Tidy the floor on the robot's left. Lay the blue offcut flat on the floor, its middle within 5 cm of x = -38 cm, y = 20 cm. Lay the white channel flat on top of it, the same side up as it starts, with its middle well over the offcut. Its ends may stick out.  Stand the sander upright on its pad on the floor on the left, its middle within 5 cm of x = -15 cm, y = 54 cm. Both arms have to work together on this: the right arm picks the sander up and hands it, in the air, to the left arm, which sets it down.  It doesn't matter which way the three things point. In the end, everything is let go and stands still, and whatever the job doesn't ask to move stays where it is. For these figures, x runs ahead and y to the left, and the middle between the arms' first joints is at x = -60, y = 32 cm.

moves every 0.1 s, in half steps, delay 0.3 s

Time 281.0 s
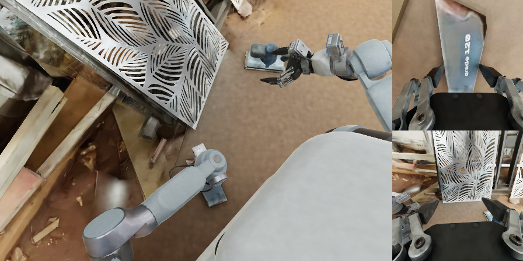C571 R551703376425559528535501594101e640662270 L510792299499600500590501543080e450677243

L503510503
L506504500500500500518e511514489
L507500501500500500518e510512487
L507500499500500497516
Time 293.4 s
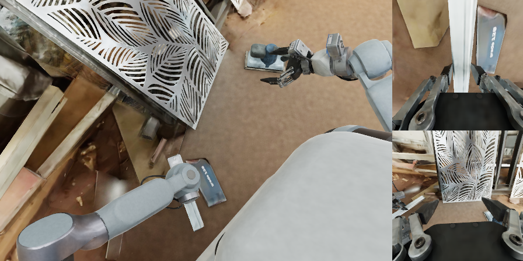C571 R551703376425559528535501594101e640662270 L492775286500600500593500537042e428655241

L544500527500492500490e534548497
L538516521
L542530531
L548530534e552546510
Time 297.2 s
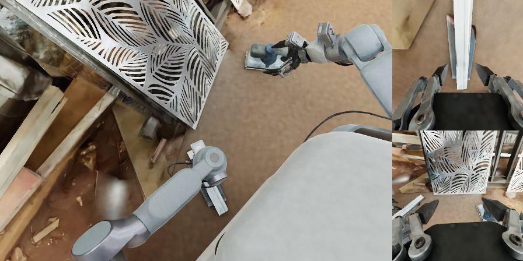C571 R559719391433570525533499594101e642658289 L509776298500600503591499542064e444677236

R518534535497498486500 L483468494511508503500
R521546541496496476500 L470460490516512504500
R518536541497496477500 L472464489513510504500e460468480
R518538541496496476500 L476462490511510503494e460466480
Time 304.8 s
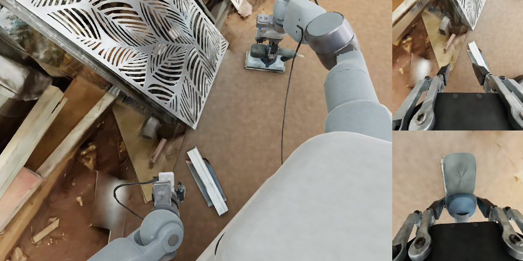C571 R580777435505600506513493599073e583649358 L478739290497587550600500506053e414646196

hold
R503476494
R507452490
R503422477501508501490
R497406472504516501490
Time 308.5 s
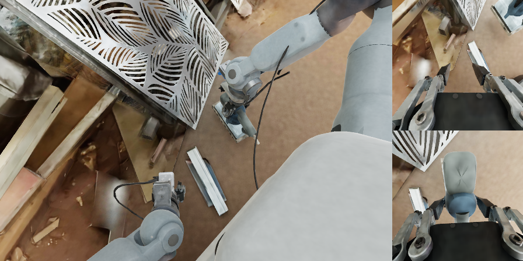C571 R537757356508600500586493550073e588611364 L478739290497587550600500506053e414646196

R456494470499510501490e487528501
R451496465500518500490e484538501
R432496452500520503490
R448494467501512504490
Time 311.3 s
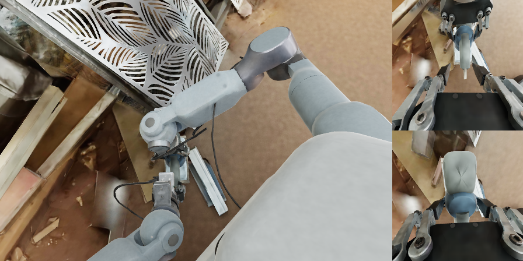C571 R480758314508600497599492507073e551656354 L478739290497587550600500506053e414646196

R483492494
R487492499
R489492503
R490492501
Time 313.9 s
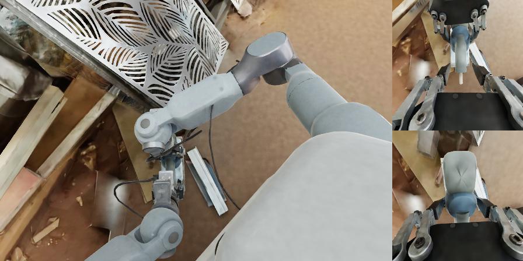C571 R477757313508600497599493507073e550658352 L478742292497586551600500505053e415647198

L499512507
L500512508
L500514508501498499500
L499514510e507514499
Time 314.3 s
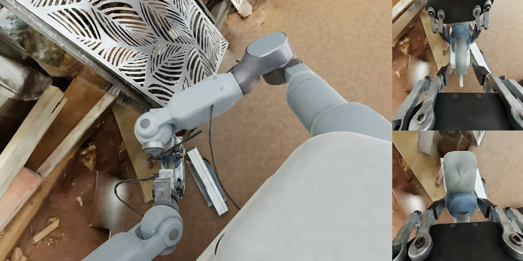C571 R477757313508600497599493507073e550658352 L477744293497586551600500506053e415648199

L499512507
L499512507501500501495
L499514507501500501495
L501516507
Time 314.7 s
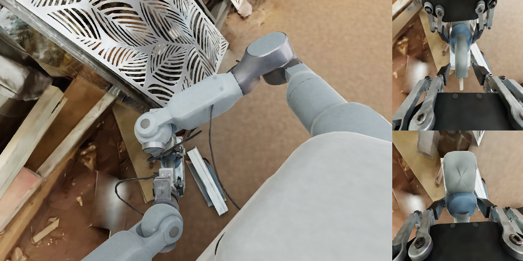C571 R477757313508600497599493507073e550658352 L477747295497586551600499506053e416650200

L500514508
L499512507
L499512507
L500512508
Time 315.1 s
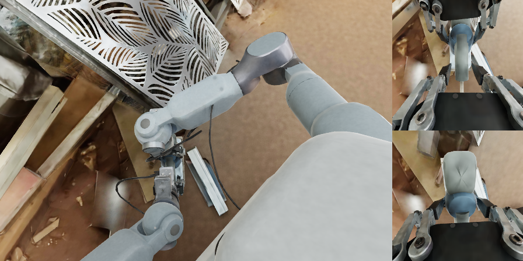C571 R477757313508600497599493507073e550658352 L477749296497586552600500506049e416651201

L500514508
L500514508
L499512507
L500512506
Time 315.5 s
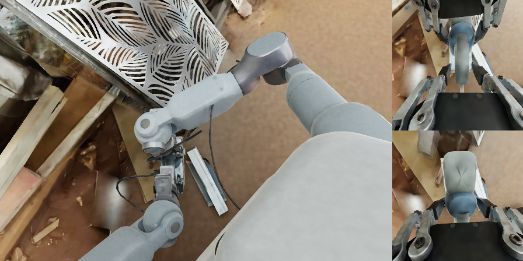C571 R477757313508600497599493507073e550658352 L477751298497586552600500506049e417652202

L500514508
L500514508
L500514508
L499512507
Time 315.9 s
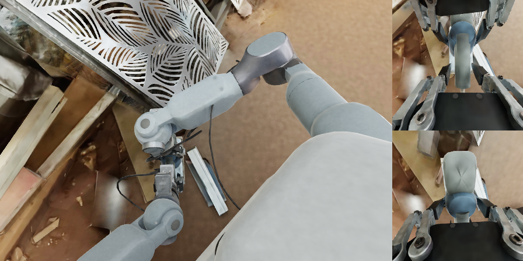C571 R477757313508600497599493507073e550658352 L477753299497586552600500506049e417654204

L501512507
L499514507
L500514508
L499514507
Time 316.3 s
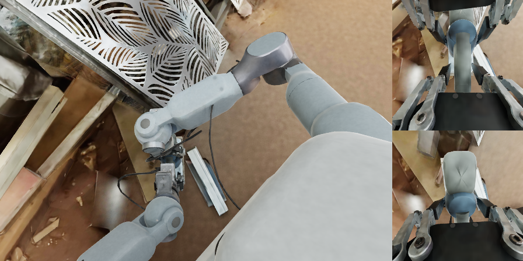C571 R477757313508600497599493507073e550658352 L477755301497586552600500506048e418655205

L500510506
L500512506
L501514507e508514500
L501512507e507514499
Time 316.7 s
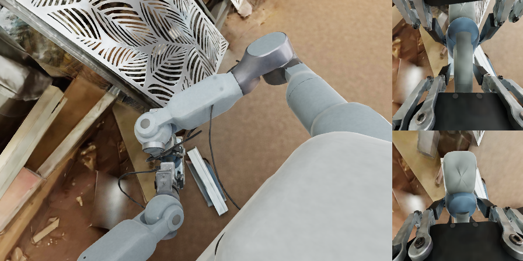C571 R477757313508600497599493507073e550658352 L477758302497586552600500506048e419656206

L500508506
L500502508
L500502508
L500502508
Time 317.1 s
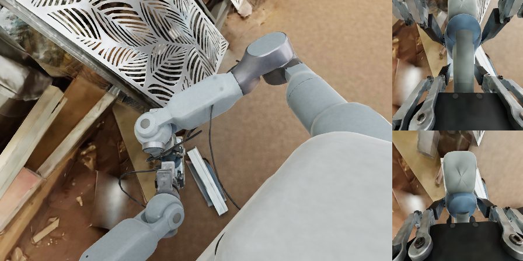C571 R477757313508600497599493507073e550658352 L477759303497586552600500507048e420657207

L499502507
L500500508
L499500510
L497500511
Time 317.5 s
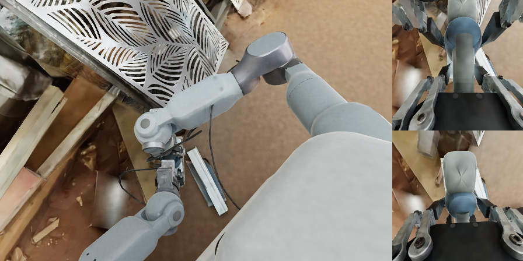C571 R477757313508600497599493507073e550658352 L477760304497586552600500506048e420658208

L496500510
L499500510
L499500510
L500498511
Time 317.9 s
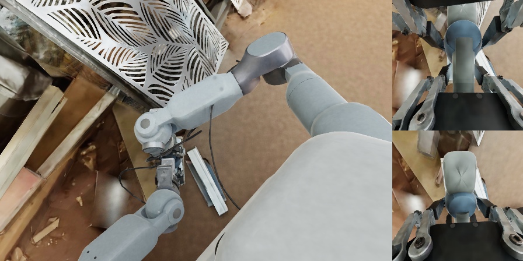C571 R477757313508600497599493507073e550658352 L477760306497586552600500506048e420658208

L500500500
hold
hold
hold
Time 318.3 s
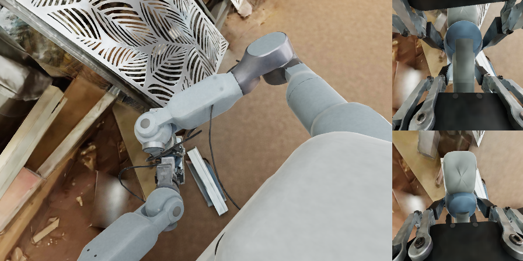C571 R476757313507600497600493507073e550658352 L477760306497586551600500506049e420658209

L500500503500500500460
L500500503500500500460
L500500503500500500460
R501498493 L500496503500500500467
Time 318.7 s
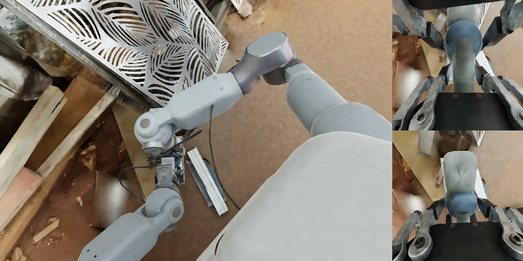C571 R476757313507600497600493507073e550658353 L477760306497586551600500506043e420658209

R501498493 L500496503500500500467
R501498493 L501496504500500500467
R500498494 L500496506
R501498496 L500496506
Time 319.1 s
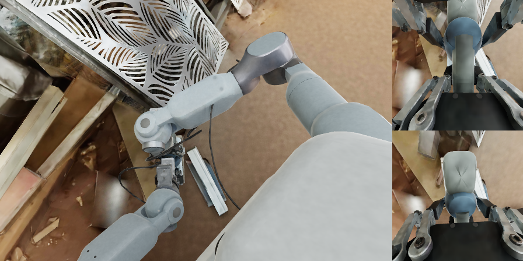C571 R476757314507600497600493507073e550658353 L477760305497586551600500506034e420658209

R501498496 L500496506
R500498494 L500498506
R501498496 L500498506
R501498496 L500496506
R501498496 L500496506
R499498496 L500498506
R499498496499500501523 L500498506
R500498497499500501523 L500498506
R501500499500500500519 L500496506
R511514508503502497506 L500486517
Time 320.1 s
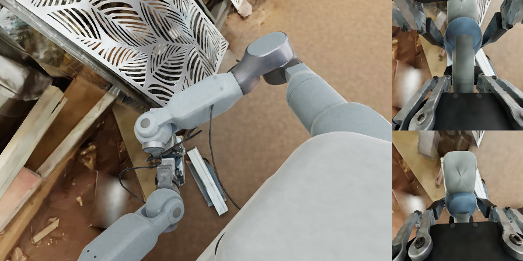C571 R476757313507600497600493507075e550658353 L477760305497586550600500506034e420658209

R513514507 L500484517
R514514508 L500484517
R514514508 L500484517
R510486510 L500484517
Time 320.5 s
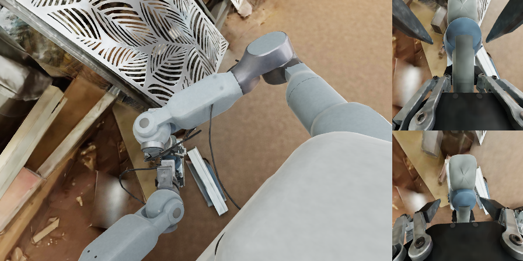C571 R475755312506600496600495507094e550658353 L477762303497587549600500506034e420658209

R508456511 L500484517
R503438514 L500488514
R506466511 L500494508
R516468516503496500500 L501496504
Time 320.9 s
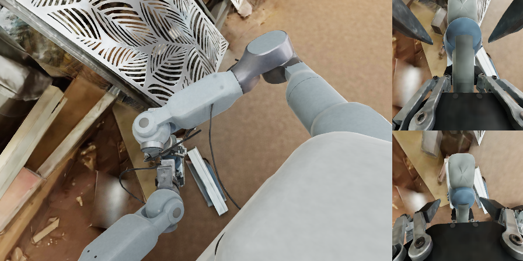C571 R475750312506600496600494507094e549656354 L477761304497587550600500506034e420658209

R530456524504494499500
R525448528506492500500
R540472534506490503500 L483498494
R559494545506488503500 L465500487503498500490
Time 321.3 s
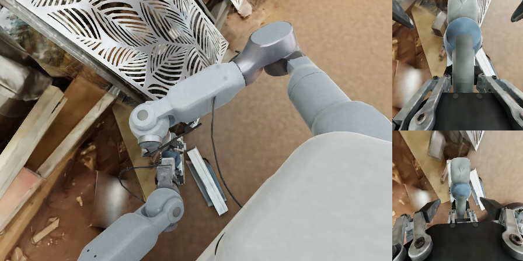C571 R476738314505600497599495509094e552651357 L477760305497586550600500506034e420658208

R571502551507488501500e574460523 L451502479
R547506530506492500500e541468516 L467504482
R548506531506492500500 L466502480499498499490
R559506542506488503500 L452500475499496499490
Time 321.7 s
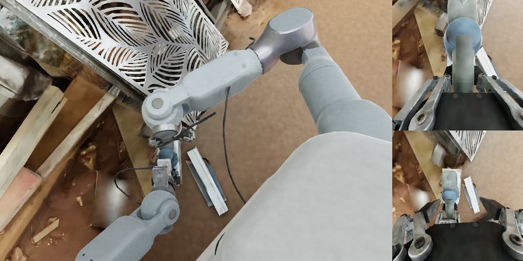C571 R484733321502600501598498518094e562644361 L471760303496586552600500507034e419656205

R572504552507488501500 L428504465500494503490e493480442
R548506528504492499500 L449504477e499490459
R538506521503496500500 L459506476
R538506527504494501500e541472501 L452506472499498499490
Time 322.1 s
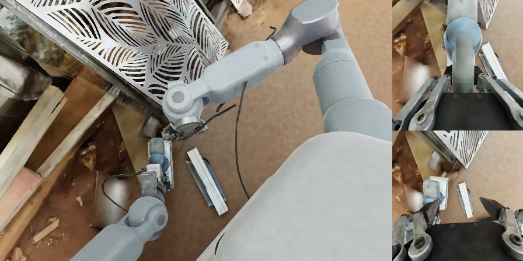C571 R492732326499600505597500525094e571639363 L464760300496586551600500509034e417652199

R548508534506494500500e547466501 L424506463499494501490
R535508524504496499500 L439502476499494501490
R524510513 L448502476e503490463
R513510507 L446504472500496500490e504488456
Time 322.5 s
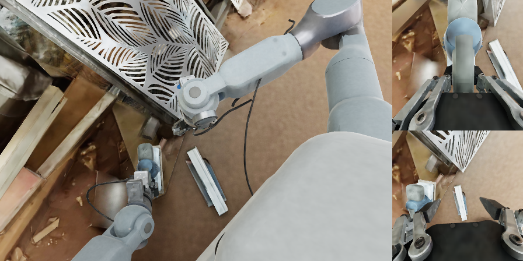C571 R499730331496600507595502531094e581634363 L452760294495586551599500510034e416648190

R511512508 L425508462499492501490
R511512508 L442508470499494501490
R511512508 L446508477
R511512508 L443512474501496499490
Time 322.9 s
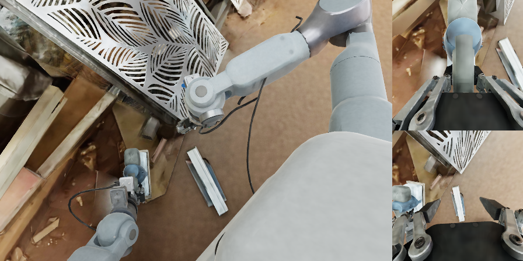C571 R501730332496600508595501532094e583632363 L441761288493586551599500513034e416644183

R511512508 L425520462499492501490
R511512508 L438516469497494503490
R510510507e500488503 L448520476499494501490e509502480
R506506506e497488503 L452526477e510508482
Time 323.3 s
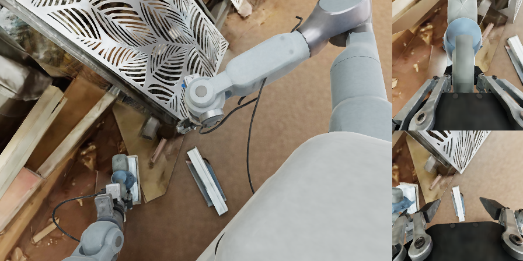C571 R501730332496600508595501532094e583632363 L431763284493586551599500515034e416642178

R503500506 L445532467500494500490
L448528467499494501490
L463518480
L475516486
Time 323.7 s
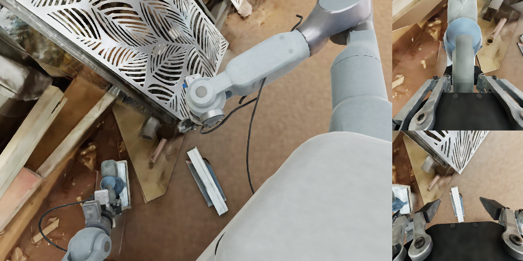C571 R502731333497600508595500532094e583631364 L424766281492585551599500516034e417642175

L479518484500496500490
L480518483
L484516484
L486512489
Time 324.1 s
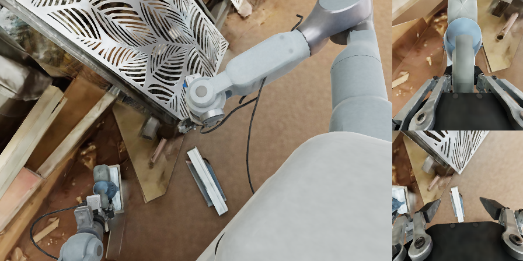C571 R502731333497600508595500532094e583631364 L417770277490585551598500518034e418642174

L486512489
L486512489
L486512489
L487510487499496499490
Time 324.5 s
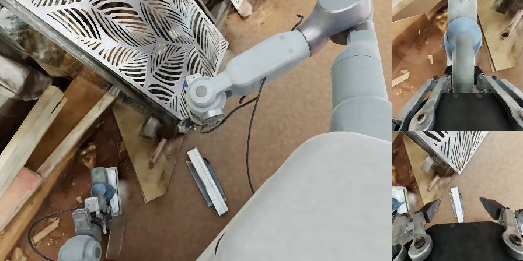C571 R502732333497600508595500532094e583631364 L415771276490585551598501518034e418642174

L490508490
L493506493
L494504494
L494502494
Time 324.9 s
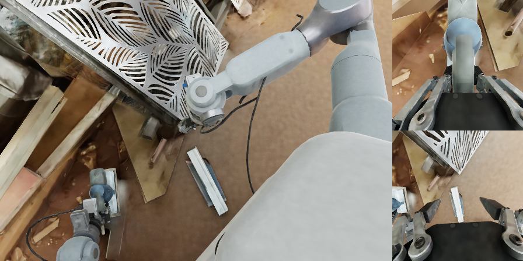C571 R502732333497600508595500532094e583631364 L414773275490586551598501519034e418643175

L494502494
L494502494
L496502496
hold
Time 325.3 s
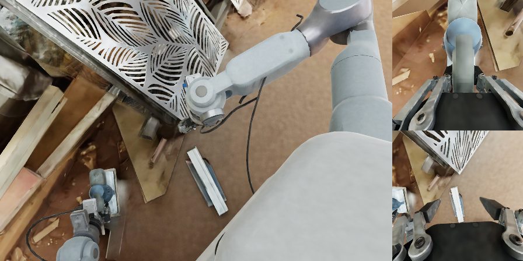C571 R502732333497600508595500532094e583631364 L414773275490586551598500519034e418643175

hold
hold
L500506500
L500510500
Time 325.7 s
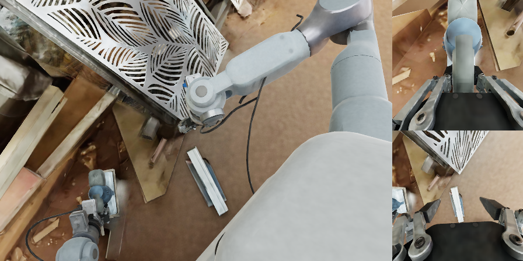C571 R502732333497600508595500532094e583631364 L413773275490586550598500520034e418643175

L501514499
L503514500
L503514500
L501512501
L501512501
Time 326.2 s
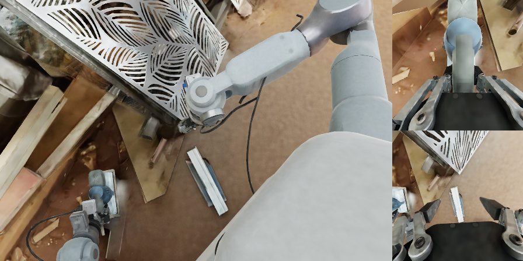C571 R502732333497600508595500532094e583631364 L413775274490586551598500520034e418644175

L500514500
L501514499
L501514499
L503514500
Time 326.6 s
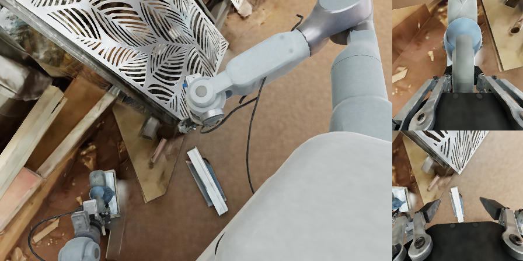C571 R502732333497600508595500532094e583631364 L413778275490586551598500520034e418645177

L503514500
L503514500
L501516499
L500500500
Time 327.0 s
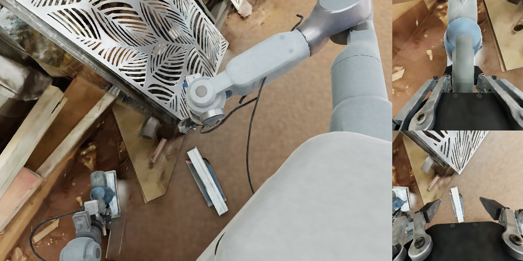C571 R502732333497600508595500532094e583631364 L413780275490586551598500520034e418646177

L500500500500500500490
L501500499
hold
L501500499500500500527
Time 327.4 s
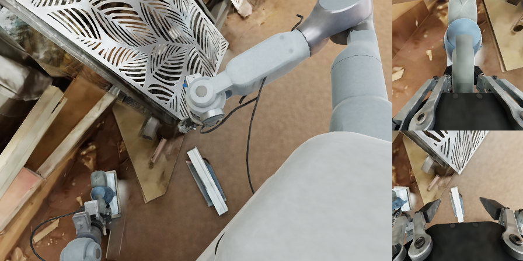C571 R502732333497600508595500532094e583631364 L413780275490585551598500520034e418646177

L501500499500500500527
L500502497500500500524
L507512487496502499508
L510516482493502499500
L509516480493500499500
L509516480494500500500
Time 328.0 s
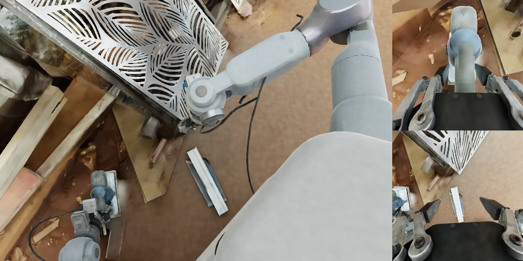C571 R502732333497600508595500532094e583631364 L412778277489584554598499521060e418646177

L509516480494502500500
L510516479493502499500
L510516479494500497500
L510516479494500497500
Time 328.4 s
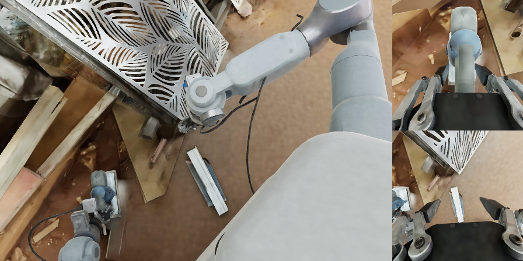C571 R502732333497600508595500532094e583631364 L412778277489584554598500521060e418646177

L510518479493500499500
L509518477493500499500
L510518479493502499500
L510516479494502500500
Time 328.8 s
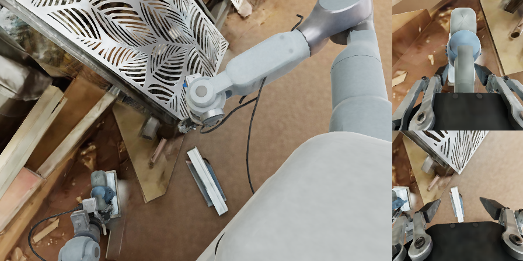C571 R502732333497600508595500532094e583631364 L412778277489584554598500521060e418646177

L509516480
L510518479494500497500
L510518479494500497500
L509518477493500499500
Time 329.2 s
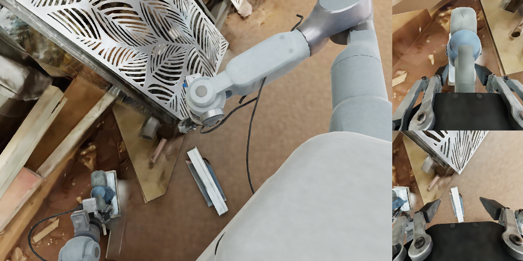C571 R502732333497600508595500532094e583631364 L412778277489584554598500520060e418646177

L509518477493500499500
L510518479493500499500
L510518479493502499500
L510516479493502499500
L510516479
L509516480
L510518479
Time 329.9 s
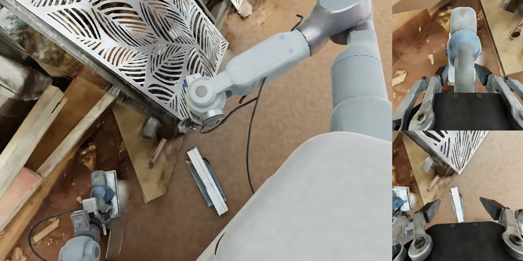C571 R502732333497600508595500532094e583631364 L412778277489584553598500520060e418645177

L510518479
L510516479
L510516479
L510518479
L509518480
L509516480
L509518477
L511496466
L513474453
L516454442496500499507
L523444441496502499507
L526440438494502497509
L527438442494502497506
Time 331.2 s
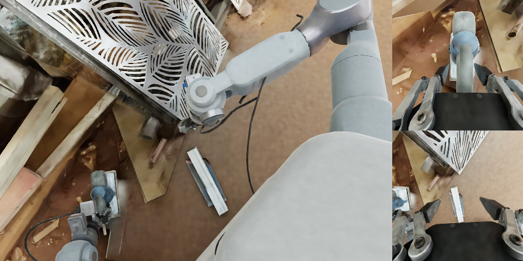C571 R502732333497600508595500532094e583631364 L412770273488584554598500521062e419640171

L527438442494502497508
L526438443494502497506e535454431
L521468462e524476459
L518502479
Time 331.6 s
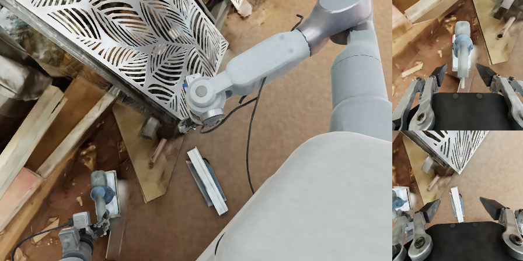C571 R502732333497600508595500532094e583631364 L414755263489584553598500521072e422630159

L517518483494500497500
L511516480
L513516482494500497500
L513518479494500497500
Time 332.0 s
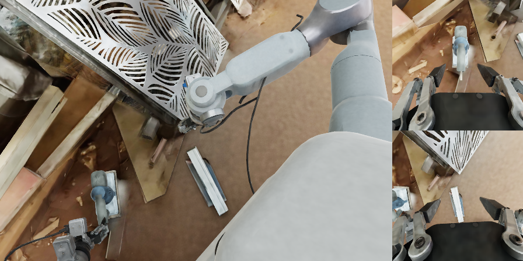C571 R502732333497600508595500532094e583631364 L415749261488584553598500520075e425626152

L511518480494500497500
L511518477494500497500
L511518477494500497500
L511520477493500499500
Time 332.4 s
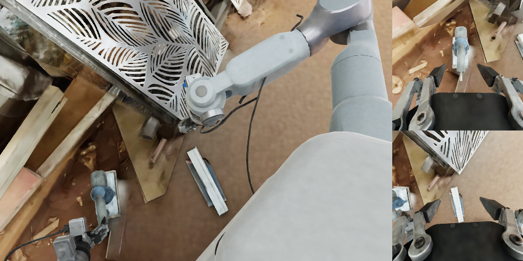C571 R502732333497600508595500532094e583631364 L415749261488583554598500520075e425626152

L513520479492500497500
L513520479493502496500
L513518482494502497500
L506516480
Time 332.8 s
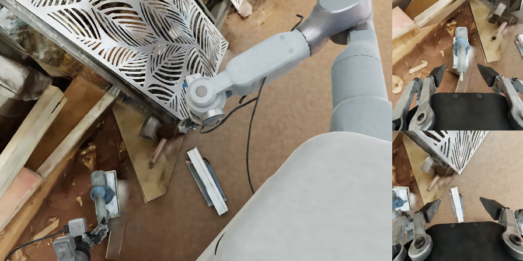C571 R502732333497600508595500532094e583631364 L415749260488584553598501521075e425626152

L509516480493500499500
L509516480494500497500
L510516482
L509516480494500497500
